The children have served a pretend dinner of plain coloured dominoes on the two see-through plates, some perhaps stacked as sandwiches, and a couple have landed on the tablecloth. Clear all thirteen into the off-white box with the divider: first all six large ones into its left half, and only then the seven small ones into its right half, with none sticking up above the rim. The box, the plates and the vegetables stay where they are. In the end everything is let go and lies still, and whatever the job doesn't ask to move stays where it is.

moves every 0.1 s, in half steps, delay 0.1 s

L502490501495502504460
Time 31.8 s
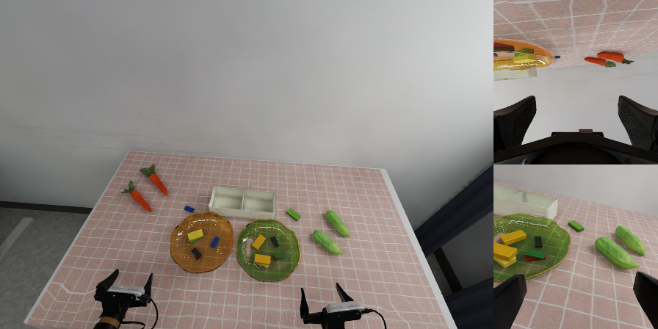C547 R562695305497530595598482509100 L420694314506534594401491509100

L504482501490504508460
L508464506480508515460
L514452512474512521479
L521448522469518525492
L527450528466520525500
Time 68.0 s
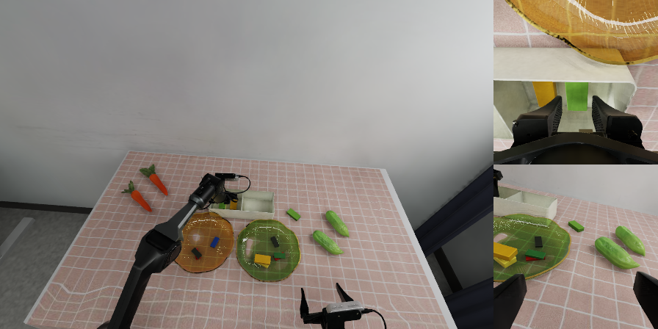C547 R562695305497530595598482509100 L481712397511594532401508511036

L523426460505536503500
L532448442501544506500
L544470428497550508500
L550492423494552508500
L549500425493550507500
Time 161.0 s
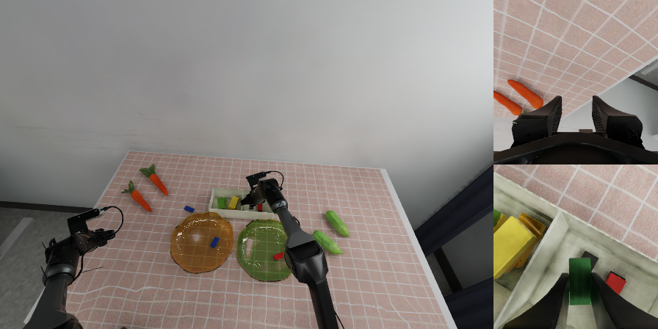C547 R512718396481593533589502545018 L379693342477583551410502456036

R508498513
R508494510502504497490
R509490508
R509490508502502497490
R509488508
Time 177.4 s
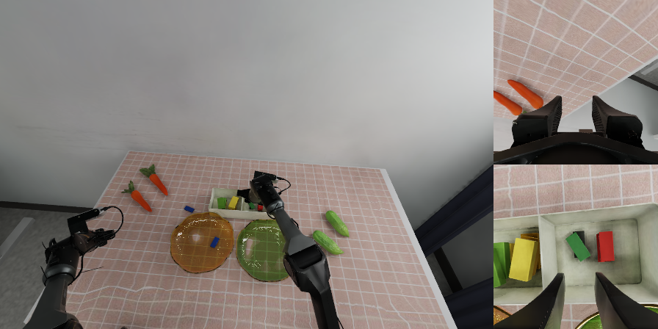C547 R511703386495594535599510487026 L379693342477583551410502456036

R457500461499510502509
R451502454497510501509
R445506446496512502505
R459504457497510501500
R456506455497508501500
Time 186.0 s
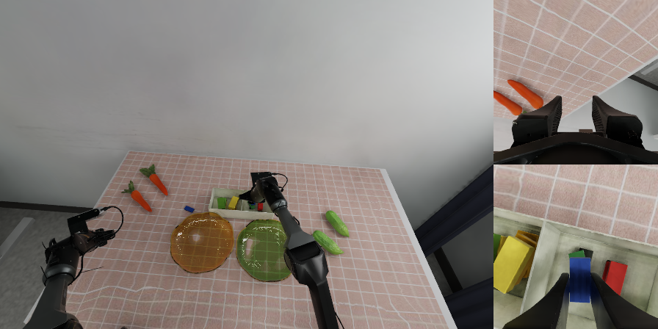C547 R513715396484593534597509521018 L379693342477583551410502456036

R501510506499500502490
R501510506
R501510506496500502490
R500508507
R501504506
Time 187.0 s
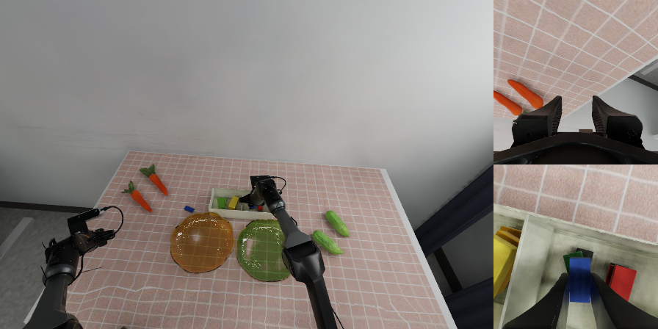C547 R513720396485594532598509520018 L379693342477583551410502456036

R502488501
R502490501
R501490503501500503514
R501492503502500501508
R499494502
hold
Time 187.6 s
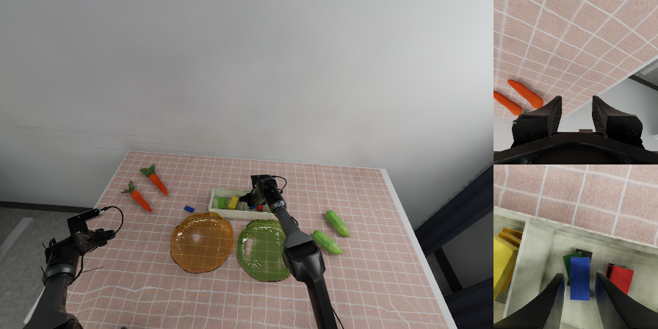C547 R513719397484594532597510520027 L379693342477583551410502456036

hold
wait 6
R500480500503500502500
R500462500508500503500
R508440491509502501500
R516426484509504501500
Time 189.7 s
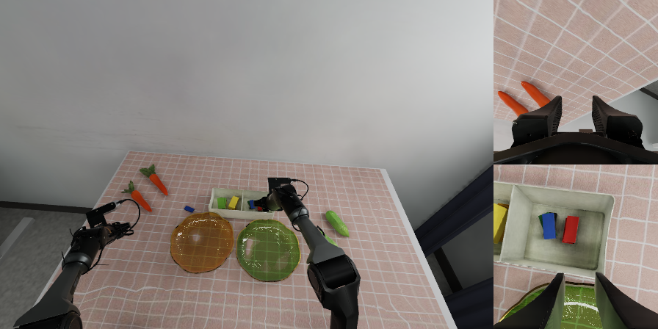C547 R529699379492591540599505509026 L389697350477584549414506450036

R566502446509514494500 L558524550493480488500
R551502465508510496500 L540518534494484491500
R551500465508512496514 L540518534494484491500
R554502457511512495514 L546522539494482491500
R564502445511514495507 L558526547493480488500
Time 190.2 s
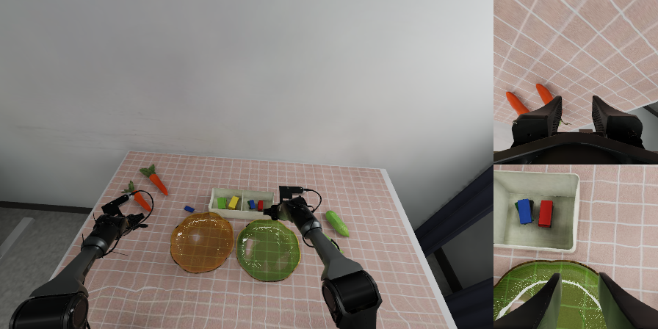C547 R540698369498589545600502501039 L399701359478587544420510441036

R550502462508510496500 L541520533494484491500
R550502462509510497500 L541518533494482491500
R555502455509510497500 L546520539492480490500
R563502444511514495500 L558524547491478489500
R548502462508510496500 L541520533493484493500
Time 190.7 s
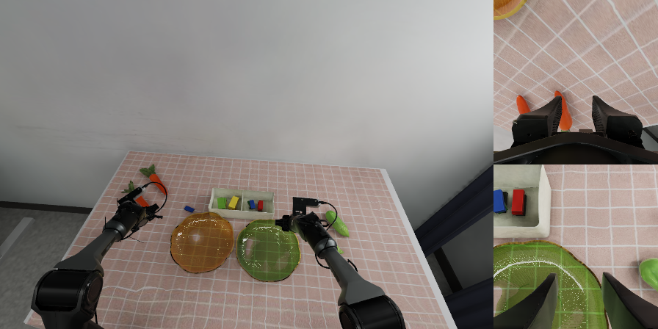C547 R551697358504586551600500493039 L409705368480590538429513431036

R547502460509510497500 L542520531493482493500
R553500454509508497500 L548522536492480490500
R563502444511512495500 L560526543491476489500
R547502460508508496500 L546520529493482493500
R547502460508508498500 L546520529493482493500
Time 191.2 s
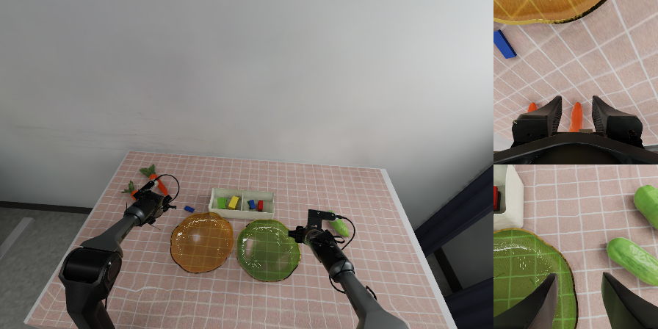C547 R562696348510583555599499484039 L419709377481593532439514422036

R552502453509508497500 L550522534491480492500
R561502442509508497500 L558524542490478490500
R544504457507506497500 L545520526493484493500
R544502457507504497500 L546522524492484494500
R544502457507506497500 L546520529492484494500
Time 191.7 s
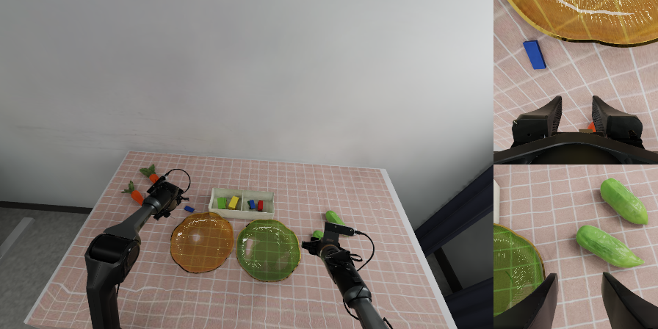C547 R572694339514579560598499478039 L428712385482594528448515416036

R546504454507506497500 L549520531492484494500
R540504459506504499500 L544520525492486494500
R526506472 L530516513493488495500
R519504479503500499500 L523512509495490497500
R518506481 L522510507496492499500
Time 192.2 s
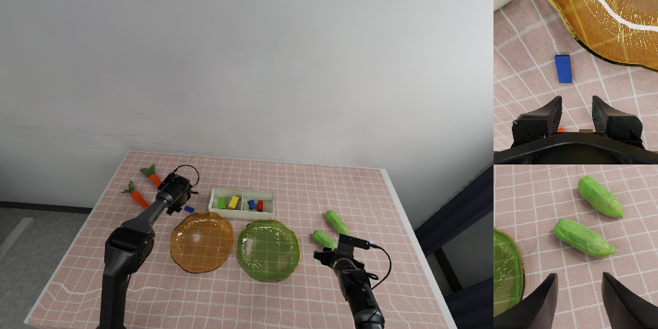C547 R579693331517577562597499475039 L436715391483596524455514412036

R518506481503502499500 L522510507496494499500
R516506484 L518510505496496499500
R512506486 L517510504496496499500
R513506487 L515508503496494499500
R513506487501500498500 L515508503496494499500
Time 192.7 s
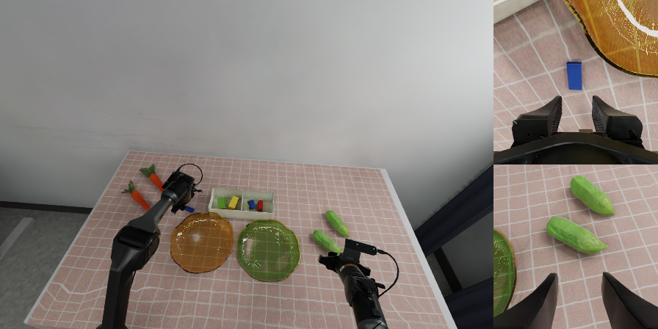C547 R582693328517576563597500474039 L439717394483596523457514411036

R512506486 L515508503496496499500
R508508491 L510508500
R505508496 L508506496
R502510497 L505506493
R502508497 L505504493
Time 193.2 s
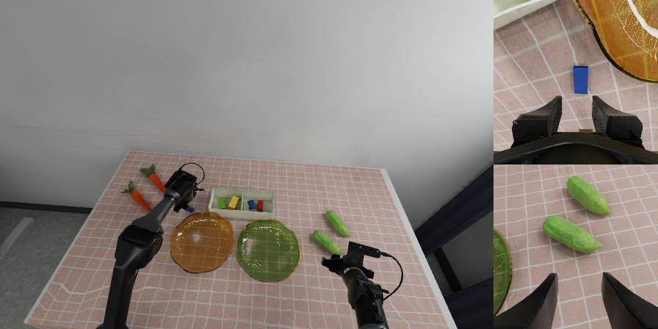C547 R584693327518575564597499474039 L440717395483596522458513410036

R501508498 L505504493
R501508498 L505504493
R501506498 L503504495
R500504500
hold
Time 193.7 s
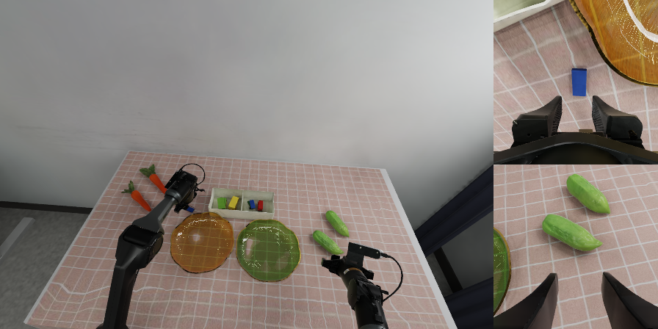C547 R584693326518575563597499474039 L441718394483596521459512410036

hold
hold
L497510501
L496520502
L493526503
L494524501
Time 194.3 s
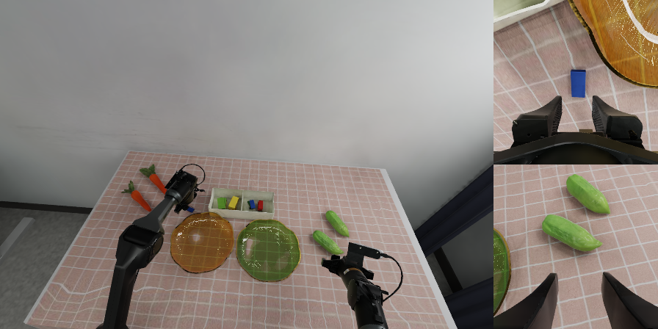C547 R584693326518575564597499474039 L441719394483596520459511409036

L494524501
L496522502
L495522504
L496522502
L496520502
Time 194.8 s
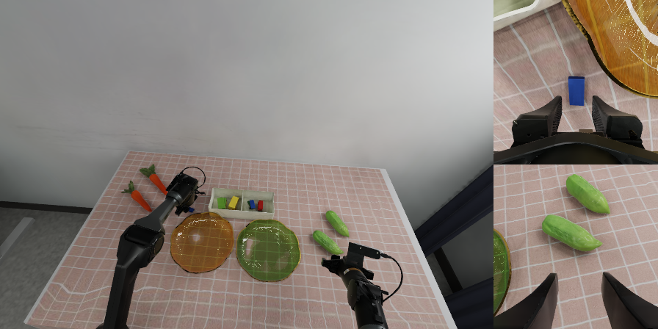C547 R584693326518575564596500474039 L441723394483597520459511409036

L496514502
L496508502
L494504501
L494504501
L493504503
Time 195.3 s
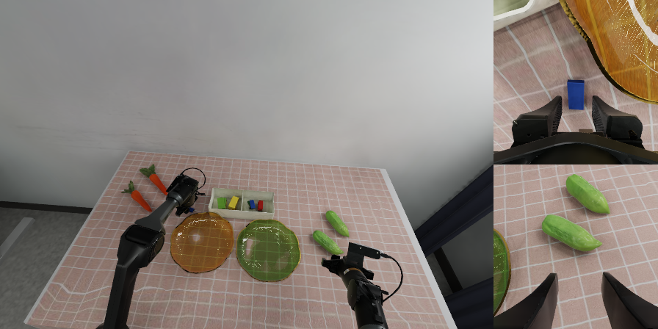C547 R584693326518575564596500474039 L441724393483597519459511409036

L496502502
L496500502500498500476
L496500502500498500476
L496500502500498500488
L496500502500500500494
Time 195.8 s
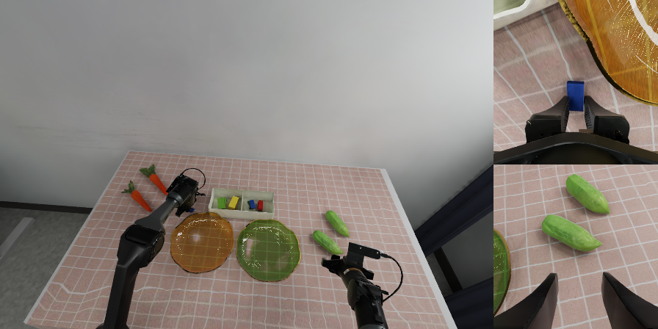C547 R584693326518575564596500474039 L440725394483597520459512409018

L497500501500500500494
L499500502500500500494
L500500500500500500504
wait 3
L500480500502502501490
L501462498503502499490
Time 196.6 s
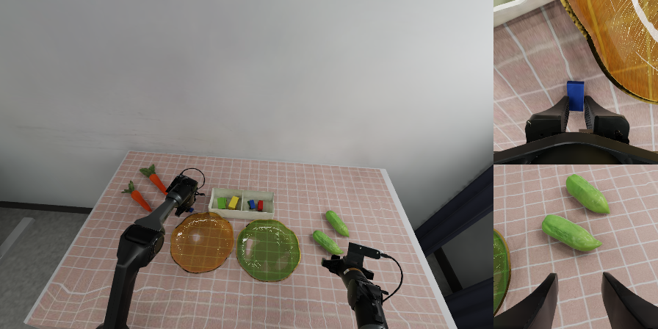C547 R584693326518575564596500474039 L440724394483597520460512409018

L501426498505516496490
L501392498509528494490
L519388501510536492490
L536400500510536492490
L562430499509538494490
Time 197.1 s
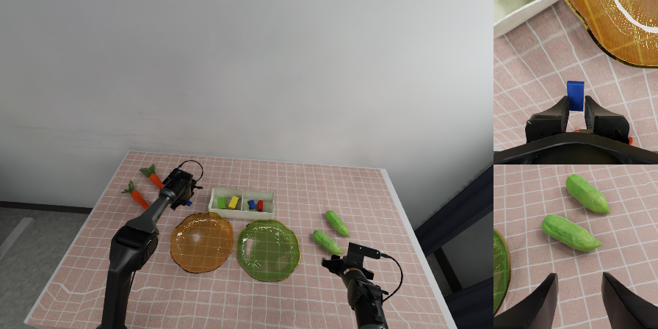C547 R584693326518575564596500474039 L441709395490596527447518417018

L582450498507540493490
L582464498507534493490
L586470498507536493490
L590476499509538494490
L578480503509534494490
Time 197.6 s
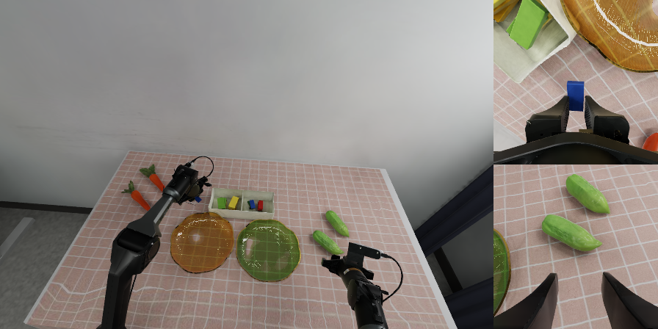C547 R584693326518575564596500474039 L455703395500595531429522433018

L584484504511536495490
L590488506511538495490
L574490505511532495490
L581490505512534496490
L588486507515536496490
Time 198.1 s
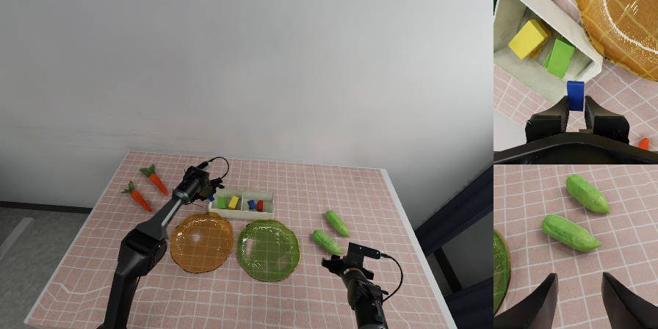C547 R584693326518575564596500474039 L470702396509593536417527451018

L571488505512530496490
L580486504515534496490
L587486504519536496490
L571486505518530495490
L580484504519532496490
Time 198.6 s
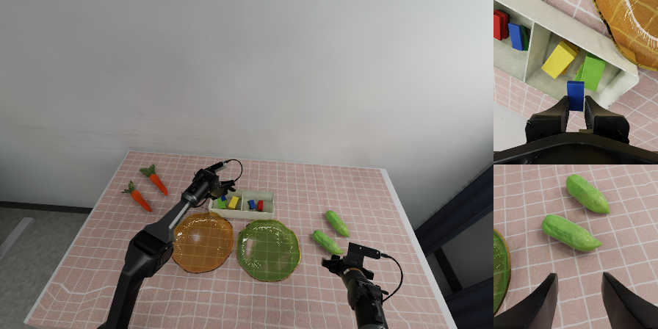C547 R584693326518575564596500474039 L484701397518589541409531474018

L587484504522534496490
L570486504518528495490
L578484503521530495490
L587482504524532497490
L571482505522526496490
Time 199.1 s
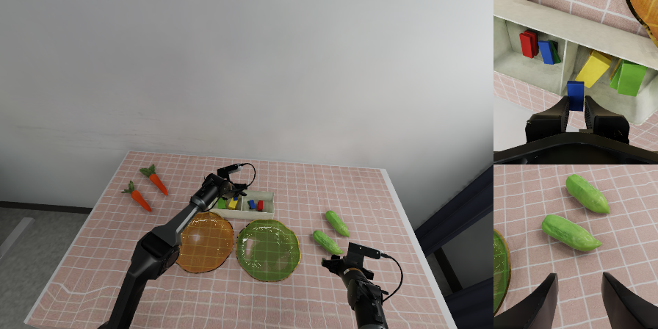C547 R584693326518575564596500474039 L497700398527584547406533496018

L581482502522528496490
L587480504527530496490
L573482504522524496490
L581488502525526495490
L584494502527526496490
